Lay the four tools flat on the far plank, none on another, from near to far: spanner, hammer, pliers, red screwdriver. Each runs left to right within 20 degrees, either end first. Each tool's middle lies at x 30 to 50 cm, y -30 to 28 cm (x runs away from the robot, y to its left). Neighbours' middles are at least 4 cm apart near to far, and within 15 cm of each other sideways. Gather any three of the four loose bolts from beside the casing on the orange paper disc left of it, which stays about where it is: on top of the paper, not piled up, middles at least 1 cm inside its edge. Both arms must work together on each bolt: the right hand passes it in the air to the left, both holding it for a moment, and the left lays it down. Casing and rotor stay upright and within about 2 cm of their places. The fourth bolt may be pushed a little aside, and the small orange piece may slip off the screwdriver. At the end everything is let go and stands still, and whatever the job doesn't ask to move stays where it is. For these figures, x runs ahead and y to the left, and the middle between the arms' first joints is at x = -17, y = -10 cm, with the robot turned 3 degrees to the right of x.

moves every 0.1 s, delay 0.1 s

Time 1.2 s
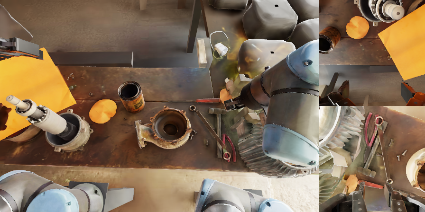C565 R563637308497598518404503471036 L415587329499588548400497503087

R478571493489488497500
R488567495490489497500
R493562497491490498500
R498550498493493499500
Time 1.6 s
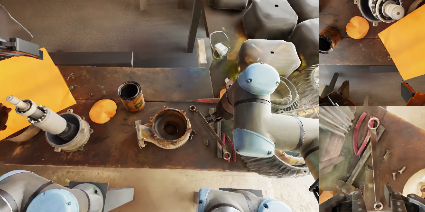C565 R557662306499600505409501458036 L415587329499588548400497503087

R499542499494494499500
R500526499497497499500
R500518500
R500507500
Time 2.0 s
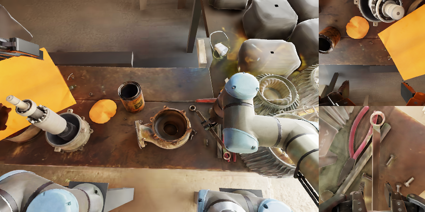C565 R557673306500600500412500453036 L415587329499588548400497503087

R500504500
hold
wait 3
R499507500
R498514499500499500500
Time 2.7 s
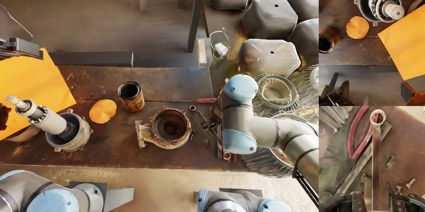C565 R557675306500600501412500453036 L415587329499588548400497503087

R498518499
R499516499
R499510500
R499504499
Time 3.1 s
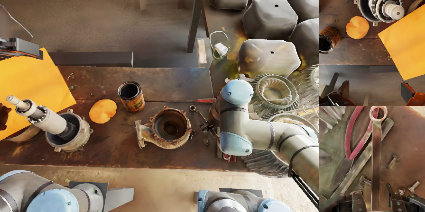C565 R556681305500600500412500453036 L415587329499588548400497503087

R500500500499500500464
R500500500499500500464
R500500501500500500464
R500500500500500500481
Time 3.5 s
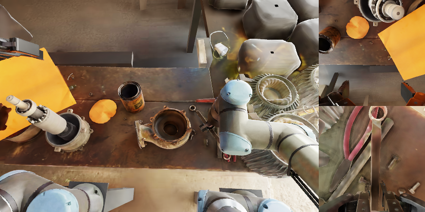C565 R556681305500600500412500452015 L415587329499588548400497503087

R500500500500500500485
R500500500500500500485
R500500500500500500485
hold
